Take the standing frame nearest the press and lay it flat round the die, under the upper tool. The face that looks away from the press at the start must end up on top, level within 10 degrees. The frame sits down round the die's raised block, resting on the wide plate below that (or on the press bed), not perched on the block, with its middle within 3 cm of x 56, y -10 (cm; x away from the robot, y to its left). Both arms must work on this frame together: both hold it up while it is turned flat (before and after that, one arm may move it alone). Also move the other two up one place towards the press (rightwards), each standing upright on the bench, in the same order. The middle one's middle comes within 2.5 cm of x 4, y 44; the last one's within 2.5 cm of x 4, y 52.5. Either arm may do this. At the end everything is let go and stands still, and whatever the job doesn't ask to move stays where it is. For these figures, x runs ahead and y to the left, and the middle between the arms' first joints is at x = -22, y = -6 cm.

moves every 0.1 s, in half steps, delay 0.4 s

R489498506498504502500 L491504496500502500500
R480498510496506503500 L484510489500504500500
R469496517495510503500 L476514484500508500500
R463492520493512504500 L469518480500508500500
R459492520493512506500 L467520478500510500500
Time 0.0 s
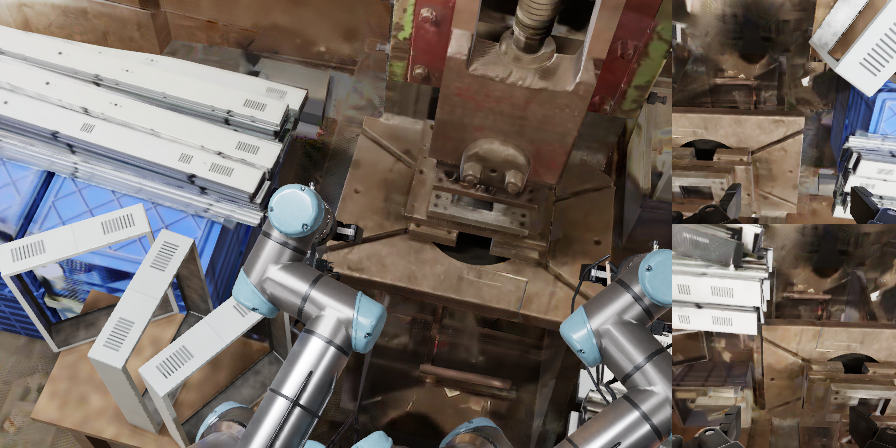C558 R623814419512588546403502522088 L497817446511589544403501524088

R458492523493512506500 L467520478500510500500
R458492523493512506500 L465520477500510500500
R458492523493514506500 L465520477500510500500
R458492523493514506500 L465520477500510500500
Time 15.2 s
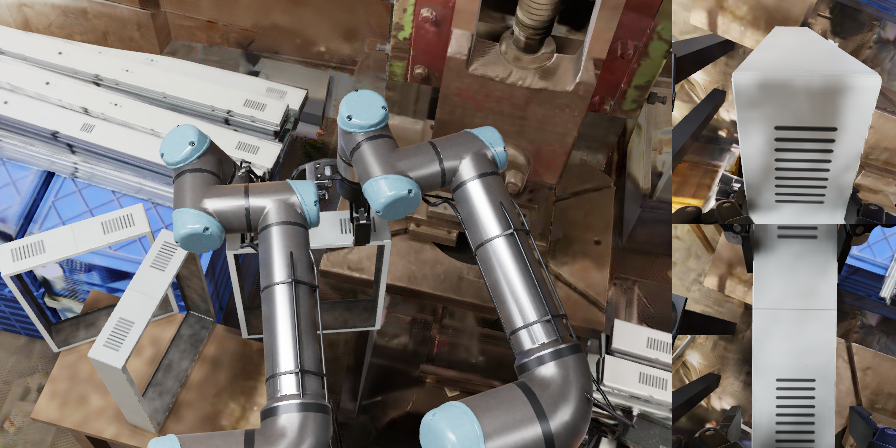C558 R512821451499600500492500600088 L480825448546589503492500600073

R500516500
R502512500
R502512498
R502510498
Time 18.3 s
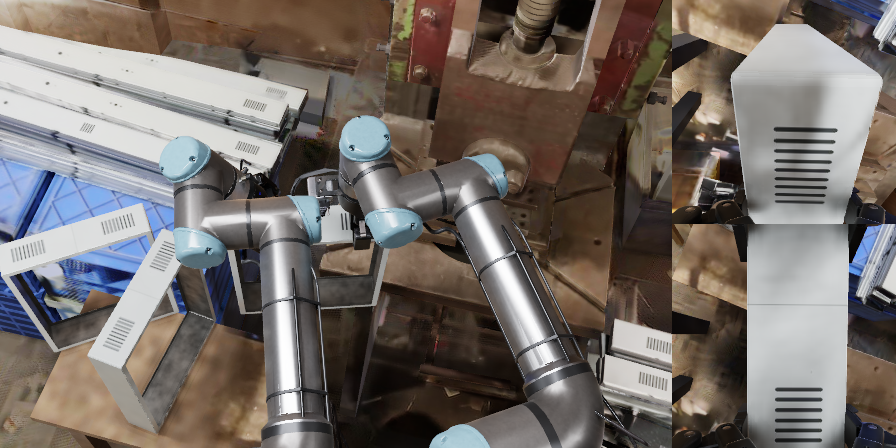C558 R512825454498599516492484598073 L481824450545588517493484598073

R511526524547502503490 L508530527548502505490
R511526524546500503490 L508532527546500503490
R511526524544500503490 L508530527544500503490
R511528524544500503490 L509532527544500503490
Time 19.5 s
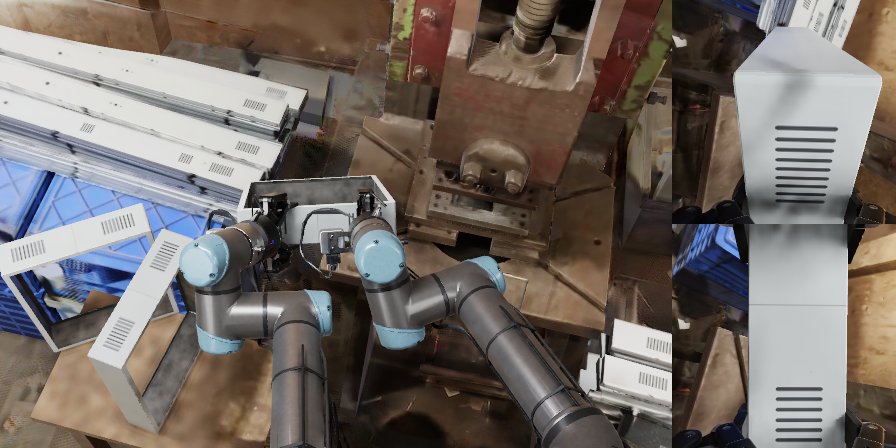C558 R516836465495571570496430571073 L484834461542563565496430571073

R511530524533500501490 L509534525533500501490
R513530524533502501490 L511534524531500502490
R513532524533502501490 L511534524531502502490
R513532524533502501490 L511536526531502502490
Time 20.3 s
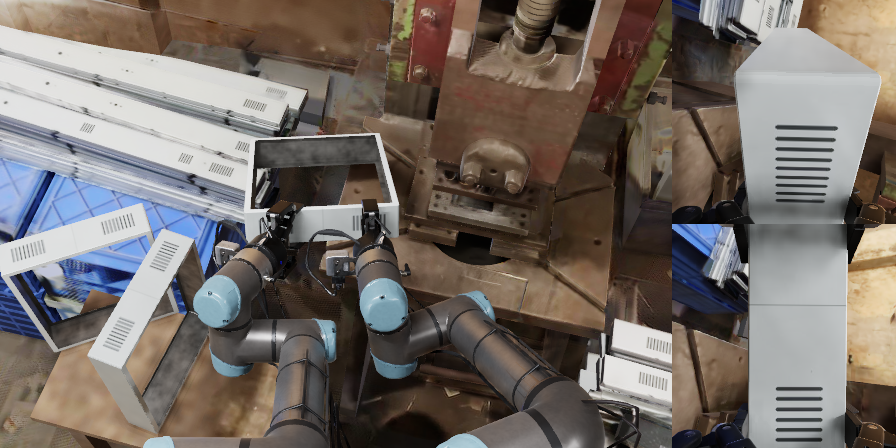C558 R518843471495549587497413549073 L486842468542544580498413549073

R513532524529500500490 L511536524529500500490
R513534524527502501490 L511538524527500501490
R513534524527502501490 L511538524527500501490
R513534526527502501490 L511538526525500501490
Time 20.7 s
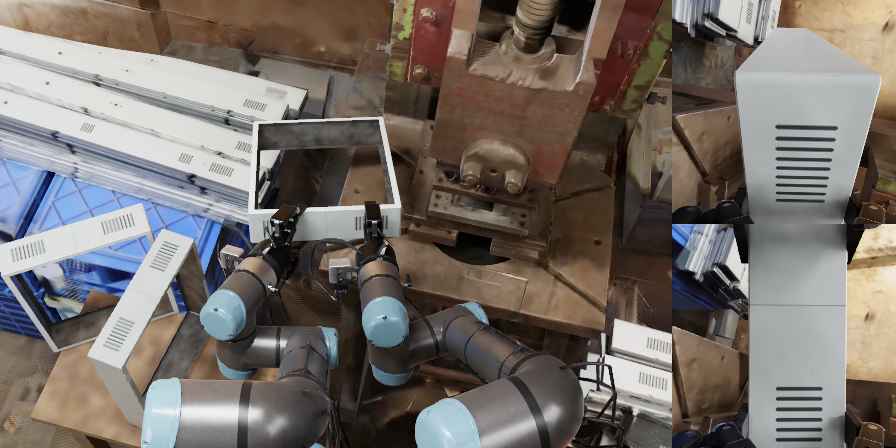C558 R519847474495537593498407537073 L488846471542533584498407537073

R513534526525502501490 L511536524525502501490
R513532526525500501490 L511536526523502502490
R514532528523500502490 L511536526523502502490
R514534528523500502490 L513536526523500502490
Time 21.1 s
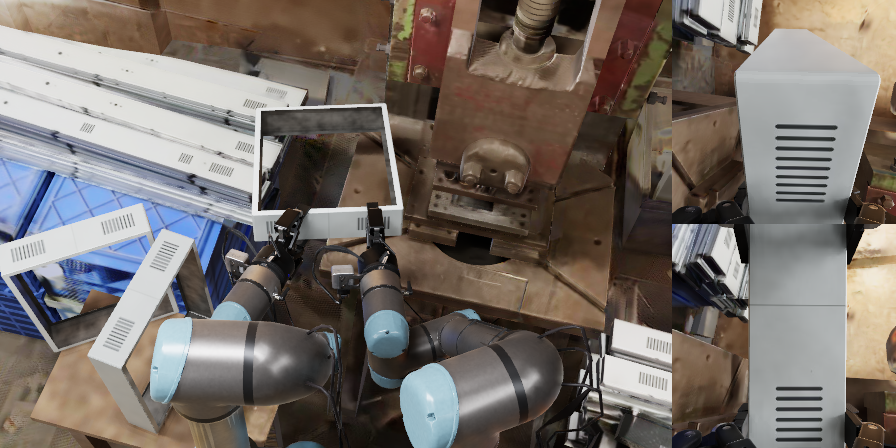C558 R520852477495525597499403525073 L489851475542522588499403525073

R513532526520500500490 L511534526521500502490
R514532528518502500490 L511536526518500500490
R514532528518502500490 L511534526516500501490
R513532526516502501490 L511534526516500501490
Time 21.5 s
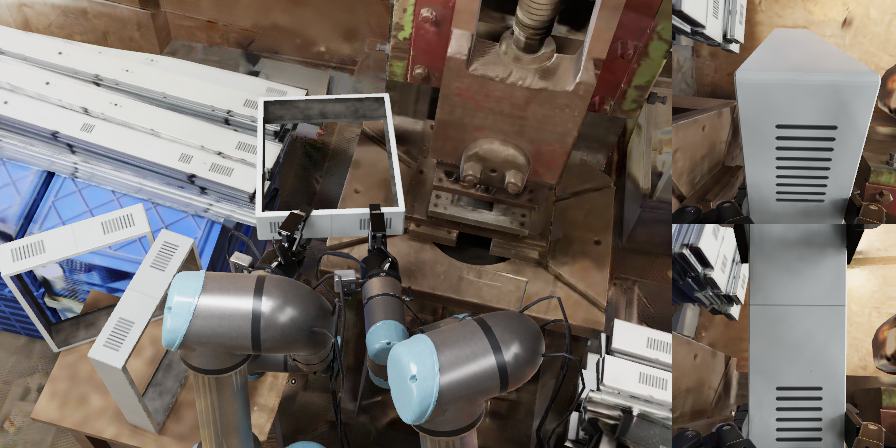C558 R522856481495515599499401515073 L490855478543514589500401516073

R513530526515500501490 L511534526515500501490
R512524520512500500490 L510528520512500500490
R510522518510500500490 L510524518510500500490
R510520518508500500490 L507522517508500500490
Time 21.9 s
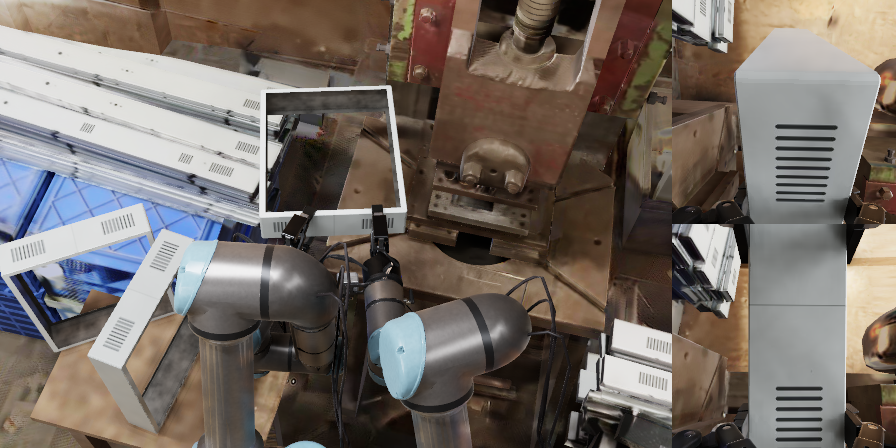C558 R523861484496507600500400507073 L492860482543507590500400508073

R509518516508500500490 L507522517506500501490
R509518516506500501490 L507520517
R509516516 L507520515504500501490
R509516514506500499490 L507518515
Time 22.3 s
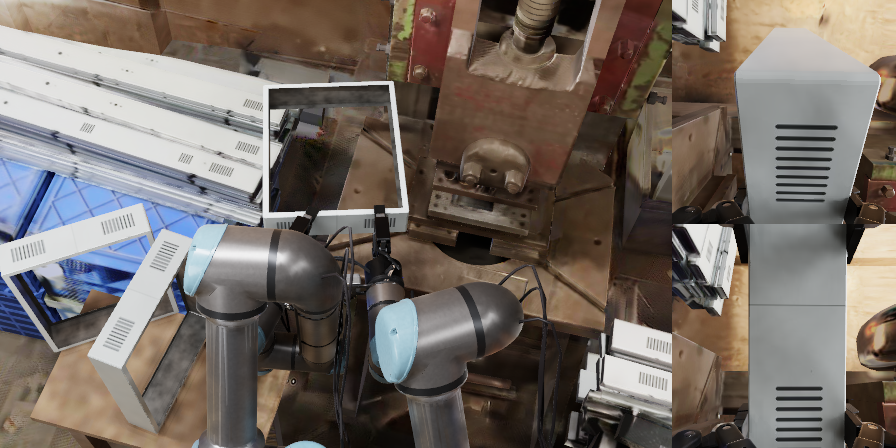C558 R524864487496502600500400502073 L493863484543502590500400503073

R507514513 L507516513504500499490
R507512513 L504514511
R506510511 L504514511
R506510509 L504512509504500499490
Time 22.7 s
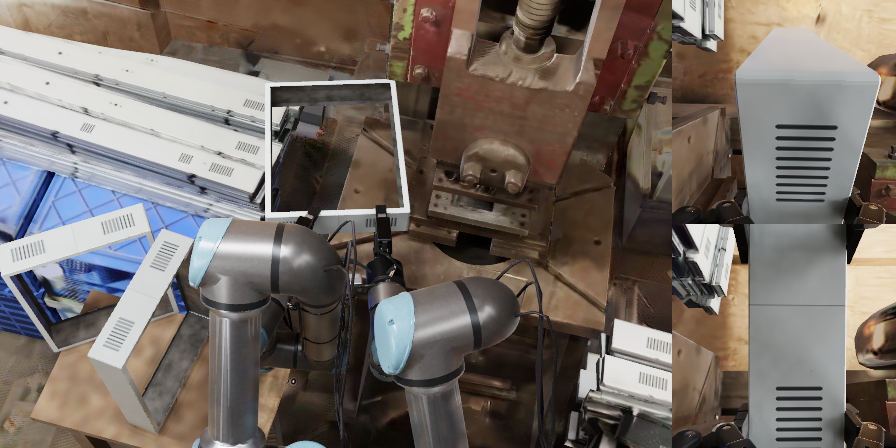C558 R525866488496500600500400500073 L494865486543501590500400501073

R506508509502502500490 L504510507
R506508507 L504510507
R506506507 L504508507
R506506507 L503508505
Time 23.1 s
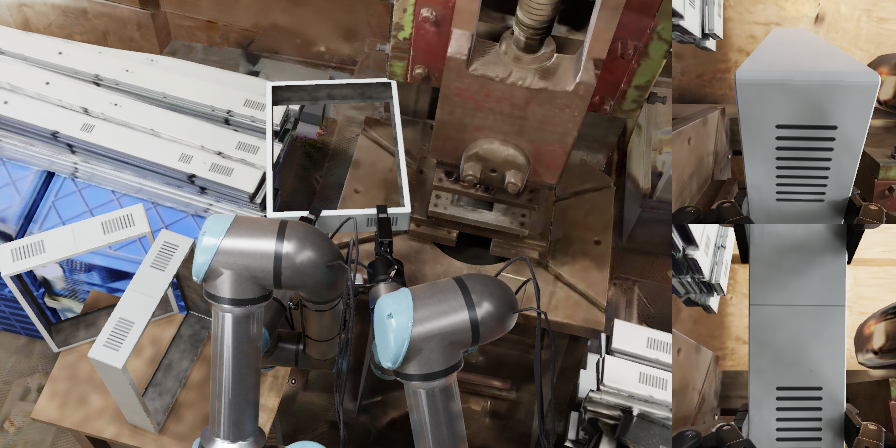C558 R526868490496499600500400499073 L494867488543499590500400499073

R506506507 L503506505
R505504505 L503506505
R505504505 L503506505
R503504505 L503506504
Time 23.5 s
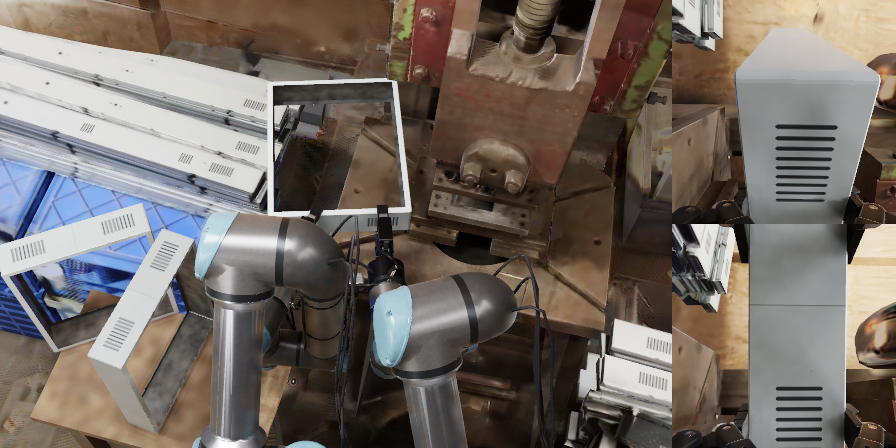C558 R526870491496498600500400498073 L495869489543498590500400498073

R503504505 L503506504
R503504505502500502490 L503506504
R503504505 L503506504
R505504505 L503506505
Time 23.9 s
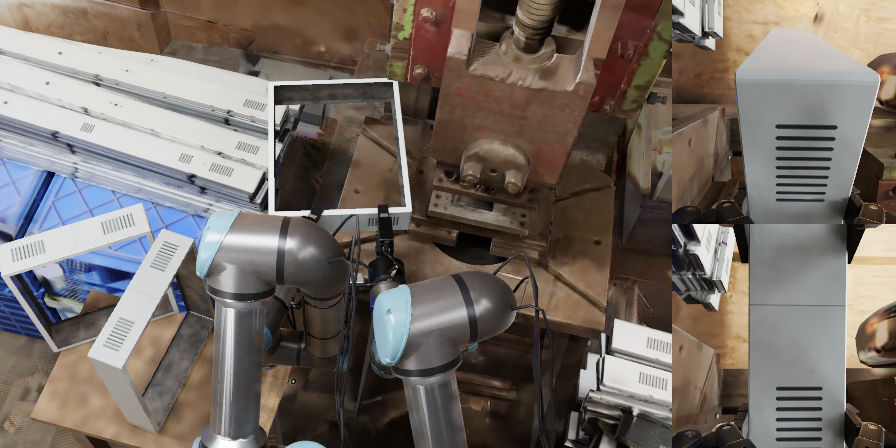C558 R527870492496498600500400498073 L495870489543498590500400498073

R505504505 L503506505
R503504505 L503504504
R503502504 L501504504
L500502502
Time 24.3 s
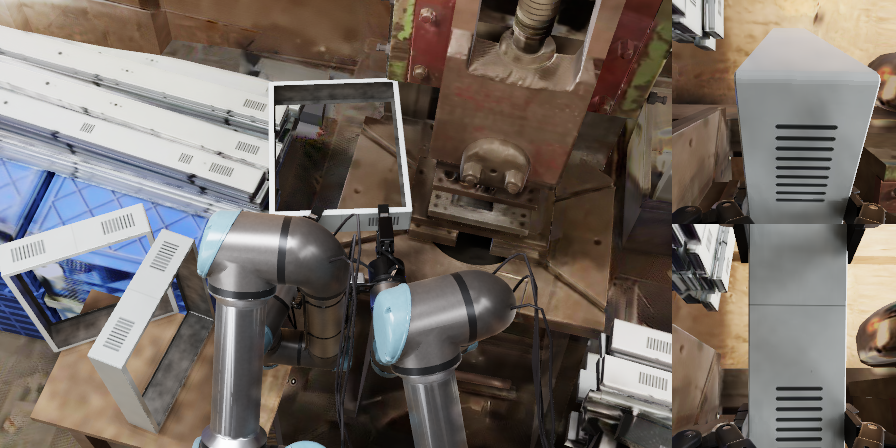C558 R527871492496498600500400498073 L495870490543498590500400498073

hold
hold
hold
R514498499 L512498500
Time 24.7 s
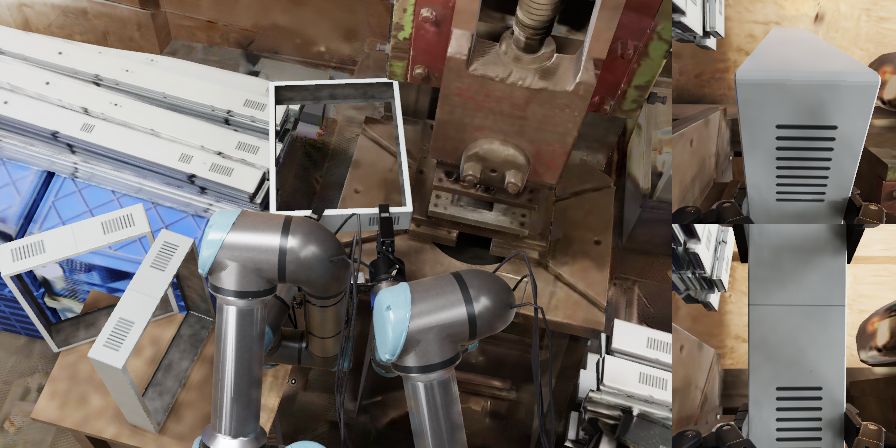C558 R527872493496497600500400497073 L496871491543498590500400498073

R526496499 L524498499
R536496499 L536498499500502500490
R544496497500502498490 L543498500
R546496497 L547498499
R548496496 L549496498
R548494496 L547496499500502500490
R548496496500504498490 L549496498
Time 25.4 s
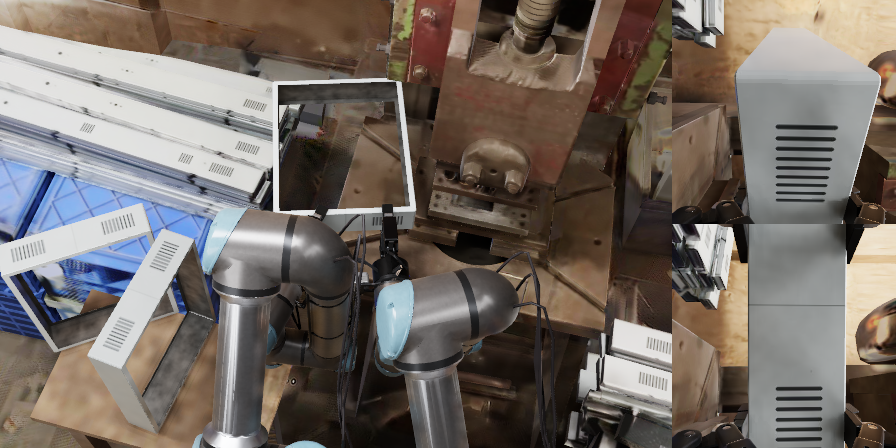C558 R530872493496497600500400497073 L498871491543498590500400498073

R550496494 L549496498500504500490
R550496494 L549496498
R550496494500504500490 L549496500500506500490
R550496494500504500490 L549496500
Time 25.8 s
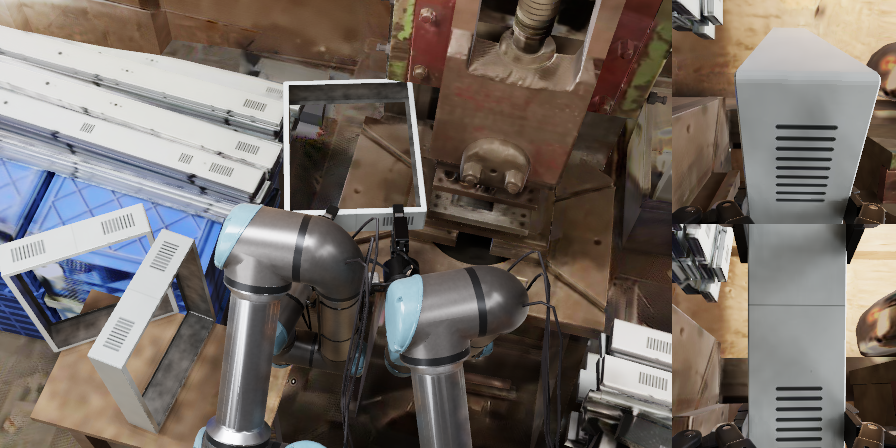C558 R535872493497497600500400497073 L503871491544498590500400498073

R550496494500506500490 L549496500
R550496496 L549498500500504500490
R550496494 L549498500
R550496494500504500490 L549498500500504500490
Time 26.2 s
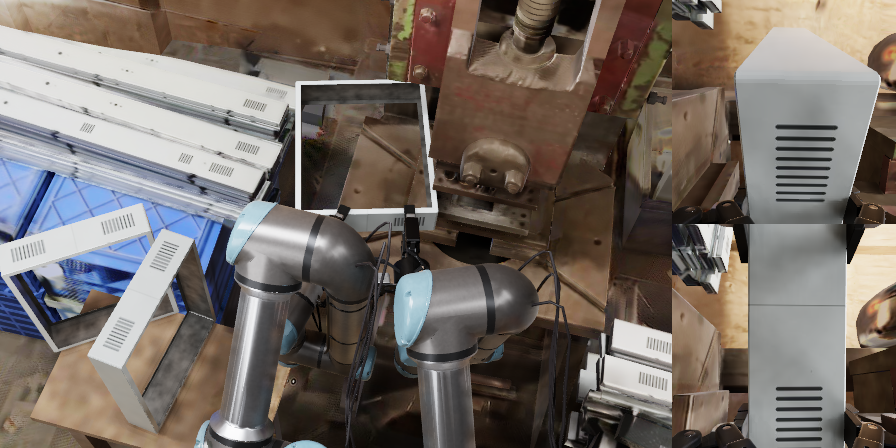C558 R541872492499498600500400498073 L510871491545498589500400498073

R550496494500506500490 L549498500502506500490
R550496494 L549498500502506500490
R550498494500506500490 L549498500500506500490
R550498494500506500490 L549498500500506500490
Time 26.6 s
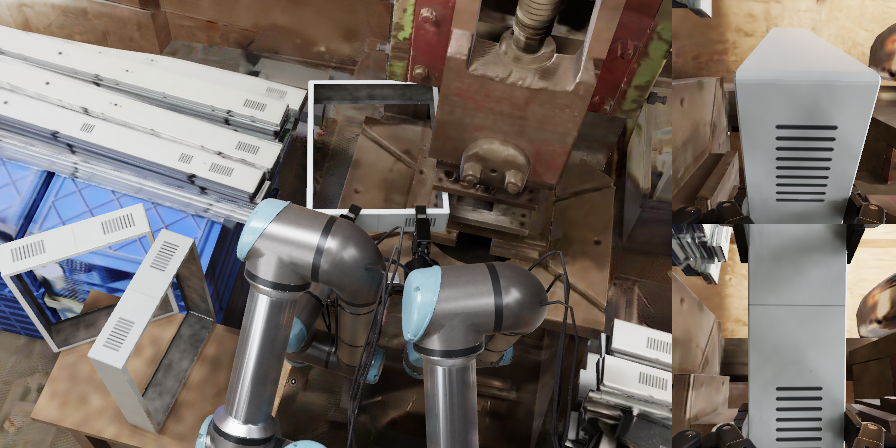C558 R547872492501498600500400498073 L516871491547498588500400498073

R550498494500506500490 L549500500
R552498494500506500490 L549498500500506500490
R550498494500506500490 L549498500
R550496494500506500490 L549498500500506500490
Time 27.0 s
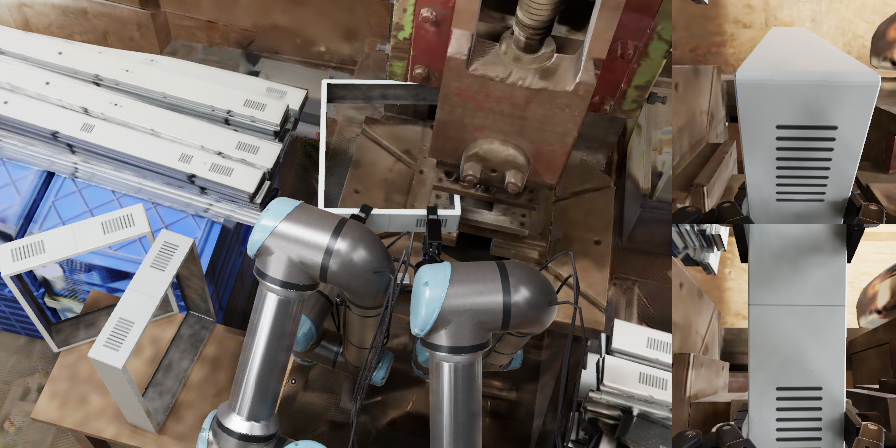C558 R553871491503498600500400498073 L522871491549498587500400498073

R550496494500506500490 L549498502500506500490
R549498492500506500490 L549498502500506500490
R551496492500508500490 L549498502500508500490
R551496492502508500490 L549498502500508500490
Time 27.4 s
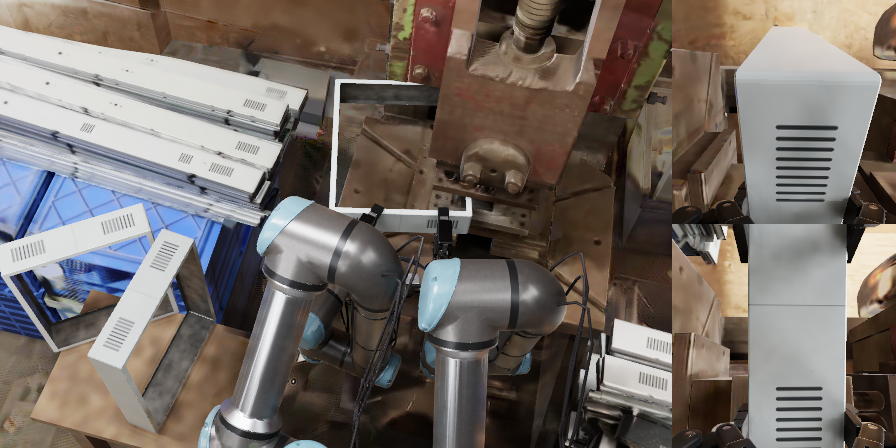C558 R559872491505498600500400498073 L528871491551498586500400498073

R549496492502508500490 L549498502500506500490
R551496492502508500490 L549498500500506500490
R549498492500506500490 L549498500500506500490
R549498492500506500490 L549498500500506500490
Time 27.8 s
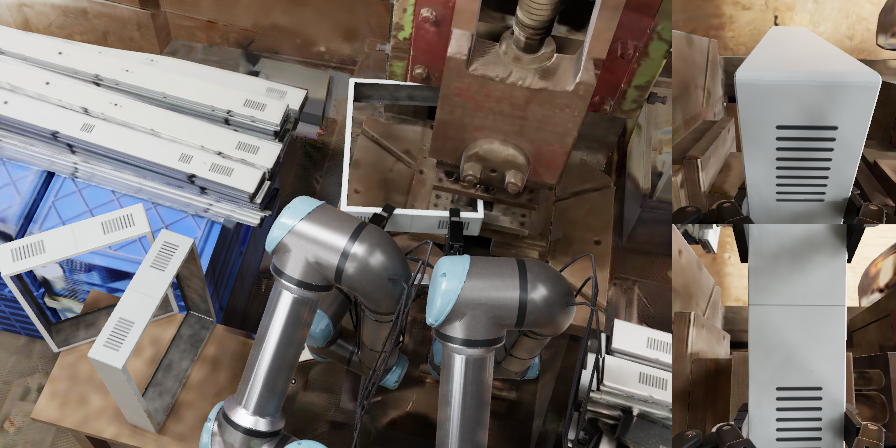C558 R564872490507498600500400498073 L533871491553498585500400498073

R549498492500506500490 L549498502500508500490
R549498492500508498490 L549498502500508500490
R549498492500508498490 L549498502500508500490
R549498492500508498490 L549498502500508500490
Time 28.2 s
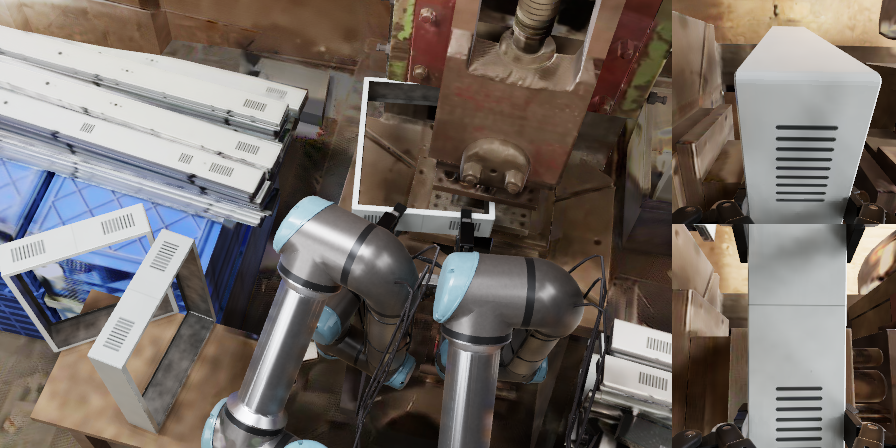C558 R571871489511497599500400497073 L540871491556498583499400498073

R551498492500508498490 L549498502500508500490
R551498492500508500490 L549498502500508500490
R549498492500508500490 L549500500500508500490
R549498492500508500490 L549500500500508500490
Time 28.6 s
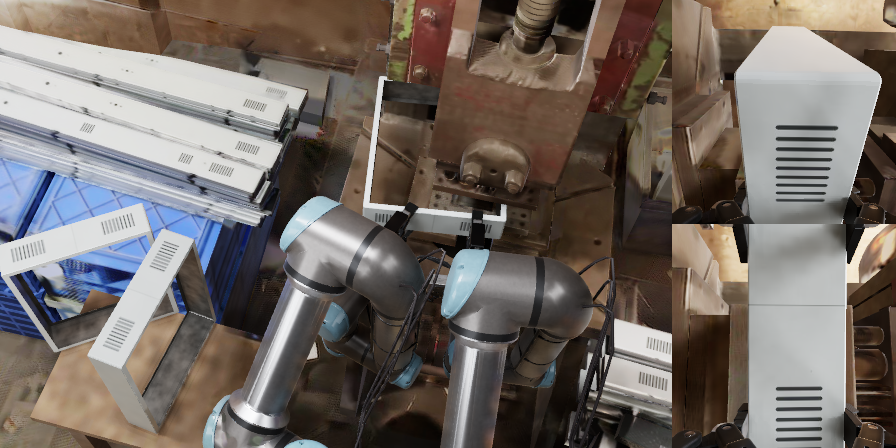C558 R576871488513497599500400497073 L545871491558498581499400498073

R549498492500508500490 L549500500500508500490
R551500492500510500490 L549500500500508500490
R551500492500510500490 L551500502500508500490
R551498492500510500490 L551500502500508500490
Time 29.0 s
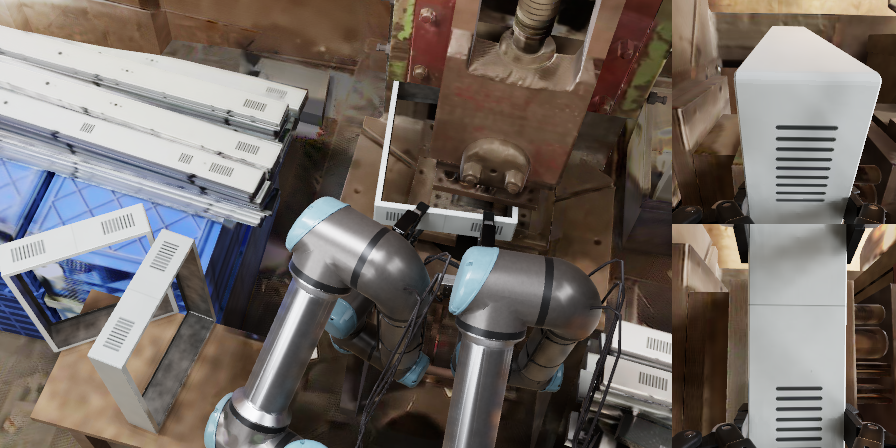C558 R583871487517497599499400497073 L551871492561498579499400498073

R551500492500510500490 L551500502500508500490
R551500490500508500490 L551500502500508500490
R549500490500508500490 L549500502500508500490
R547504490500506500490 L547504499
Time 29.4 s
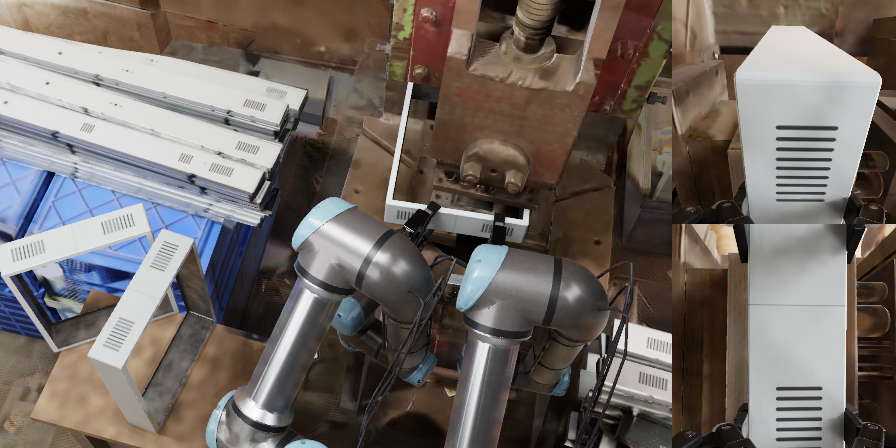C558 R588871487520497598499400497073 L557871492564498577499400498073

R547510489 L544510495
R537520491 L536522495
R529532492 L527532494
R519538494 L518540496
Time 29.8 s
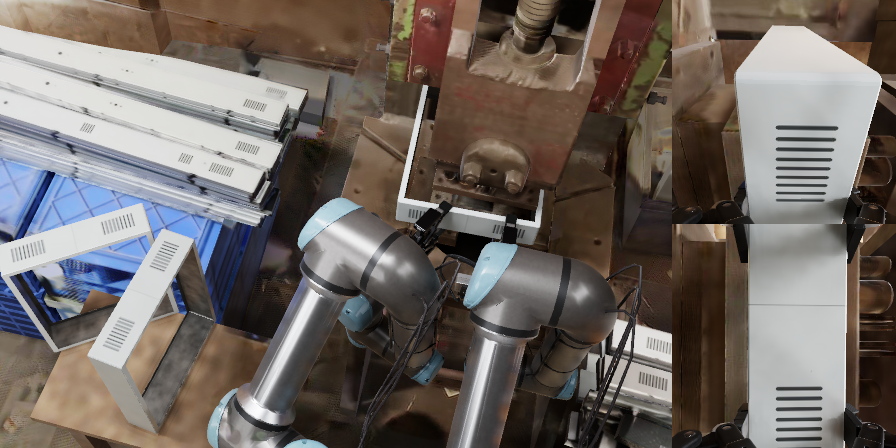C558 R594871486523497597499400497073 L563871492566498575499400498073

R511542496 L510544498
R508542498 L504544499
R504542499 L502542500
R502538500 L500538500
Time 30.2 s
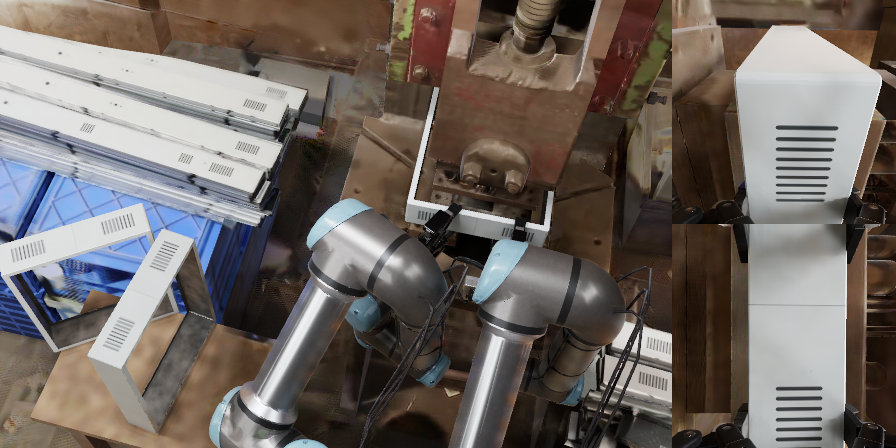C558 R599873485525497597499400497073 L568873491567498574499400498073

R502536500 L500536500
R502532500 L500532500
R502528500 L500528500
R502526500 L498526500
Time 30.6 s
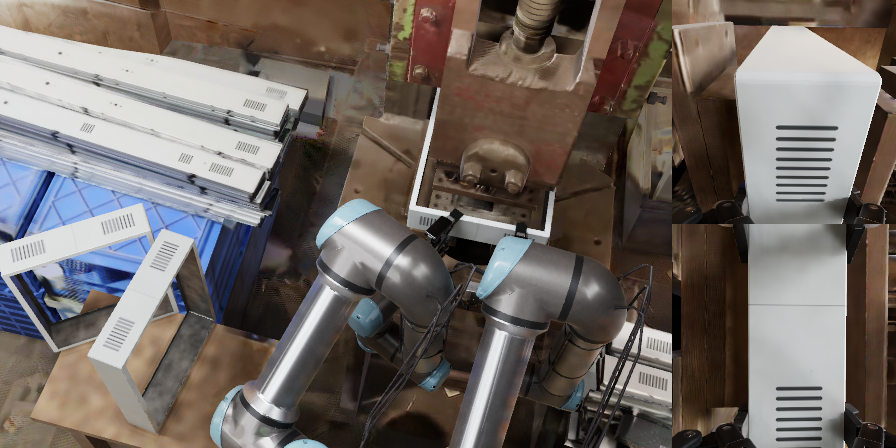C558 R600878484525497597499400497073 L569878491567498574499400498073

R502522500 L498524500
R500520500 L498522500
R500518500 L498520500
R500518500 L498518500
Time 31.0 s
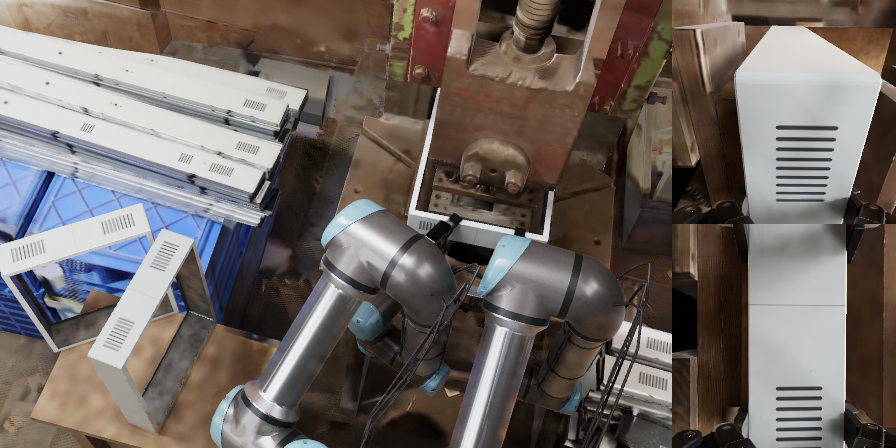C558 R600882484525497597499400497073 L569882491567498574499400498073

R500516500 L498516500
R502514500 L498514500
R502512500 L498512500
R502510500 L498510500
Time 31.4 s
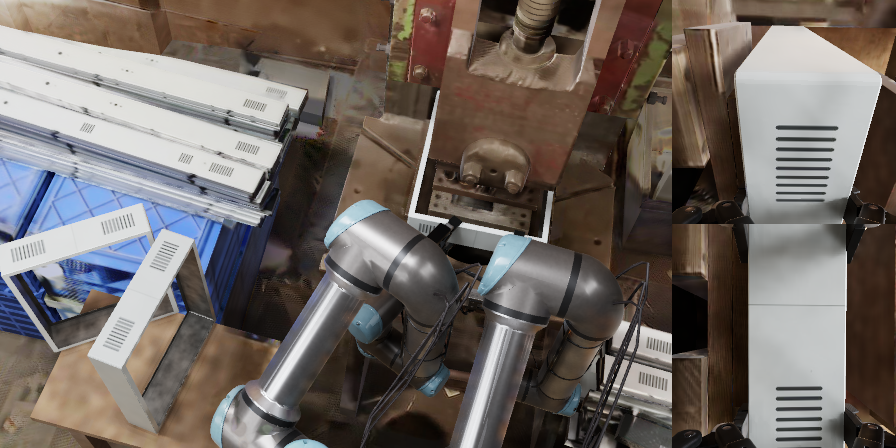C558 R600885484525497597499400497073 L569884491567498574499400498073

R500510500 L498510500
R500508500 L498510500
R500508500 L498510502
R500508500 L498508502
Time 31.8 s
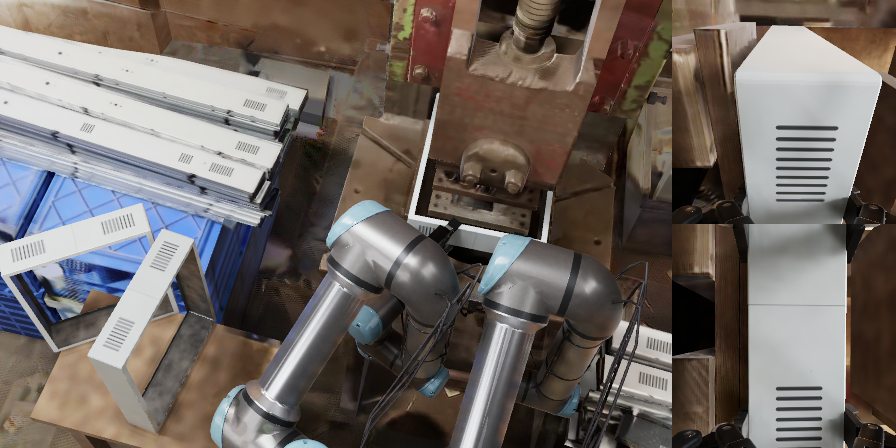C558 R600887484525497597499400497073 L569886491567498574499400498073

R500508500 L498508500
R500508500 L498508500
R500508500 L498508500
R500508500 L498510500
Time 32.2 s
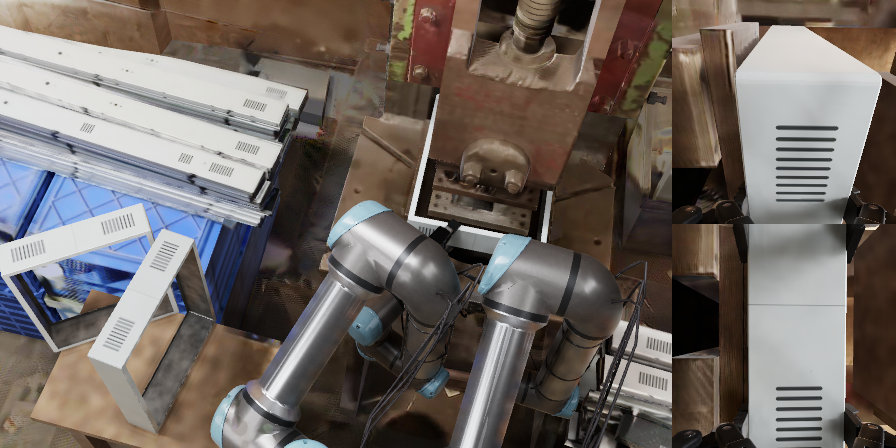C558 R600888484525497597499400497073 L569887491567498574499400498073

R500508500 L498510500
R500508500 L498510500
R500506500 L498508500
R500504500 L498504500
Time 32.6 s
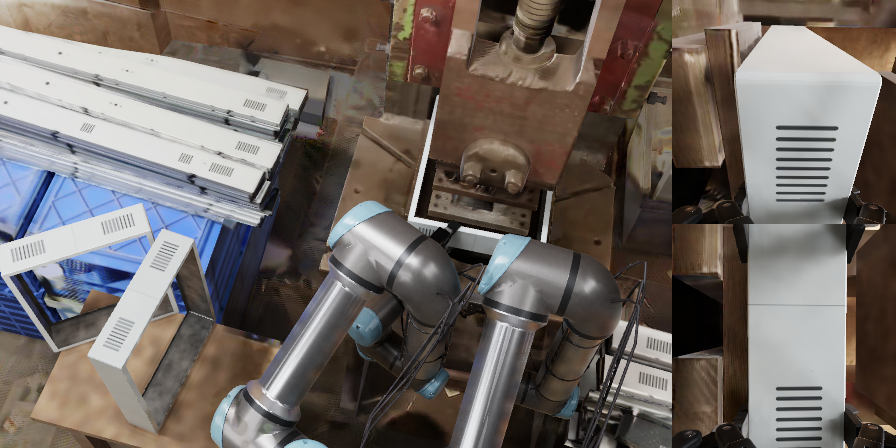C558 R600889484525497597499400497073 L569888491568498574499400498073

L498502500
L498502500
hold
R500500500500500500515
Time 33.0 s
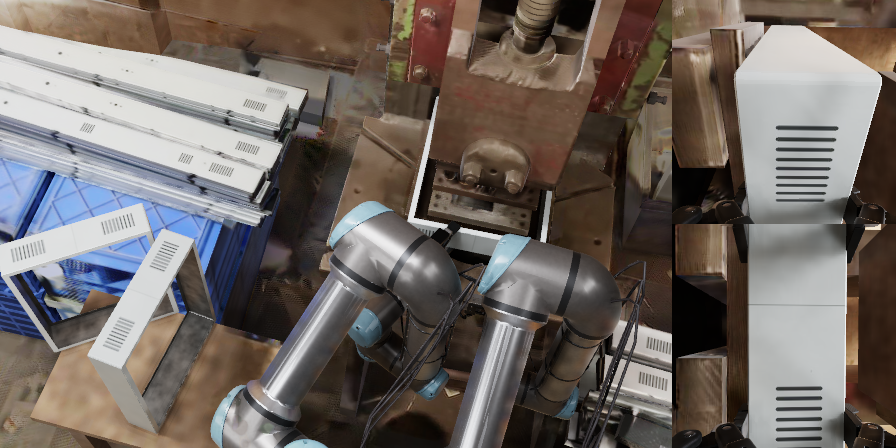C558 R600890484525497597499400497073 L569889491568498574499400498073

R500500500500500500515
R500502498500500500515
R500502498500500500515
R497502486500500500514
R495502475
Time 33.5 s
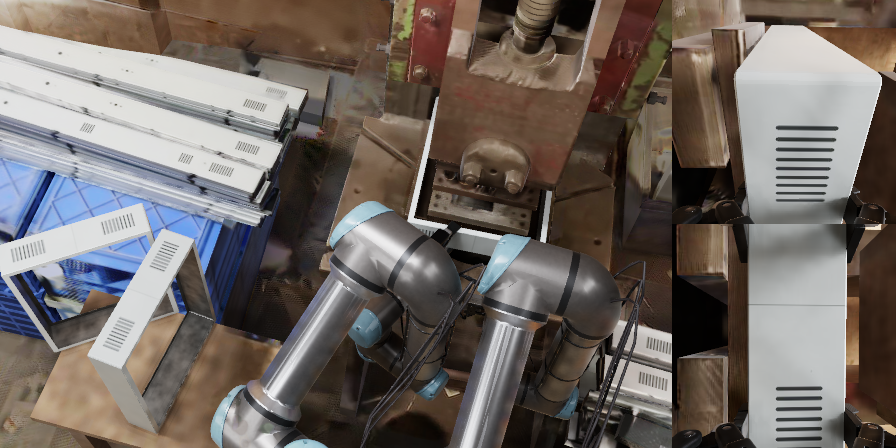C558 R600890484525497597499400497073 L569889491568498574499400498073

R491502465
R490500459
R489498455
R489496453
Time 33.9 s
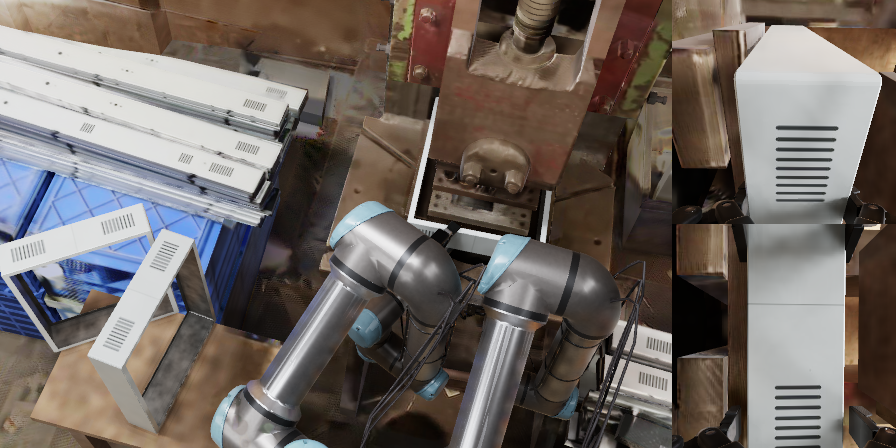C558 R600890484525497597499400497087 L569889491567498574499400498073

R487452447484500503500
R486410440469500508500
R483368434455500511500
R481344428447500513500
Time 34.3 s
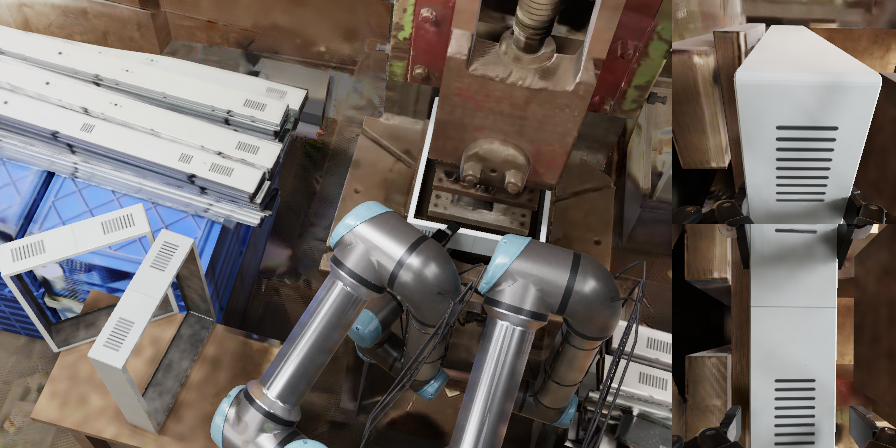C558 R599890479525497597499400497087 L569889491567498574499400498073

R484376440457500511500
R486416452471500508500
R491456467482500504500
R494480481490500502500
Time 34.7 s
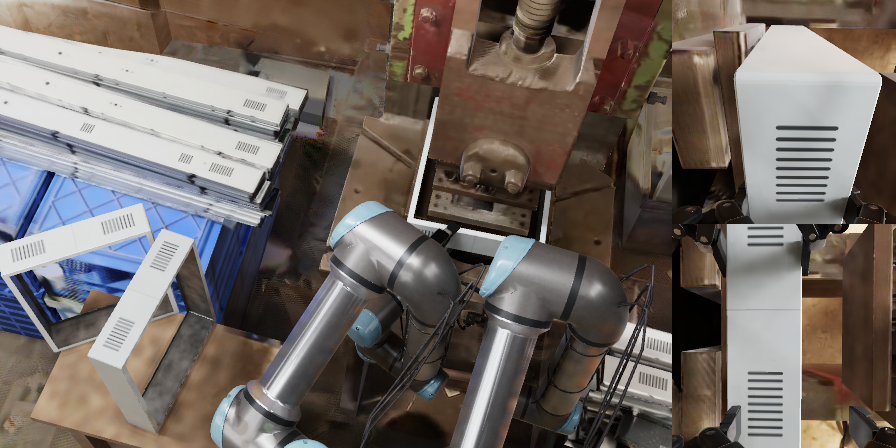C558 R597881473525507597502400507087 L569889491567498574499400498073

R498492490
R499496494
hold
hold
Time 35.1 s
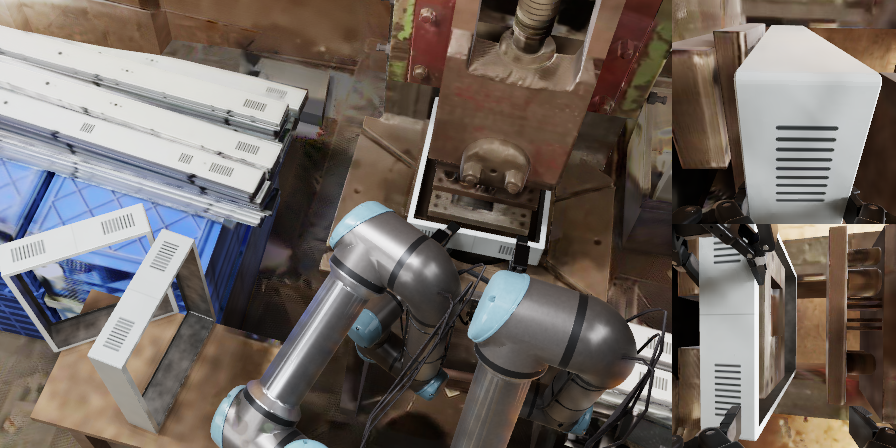C558 R596868468525522594505402521087 L569889491567498574499400498073

L500500500500500500515
L500500500500500500515
L500504500500500500515
L500508500500500500515
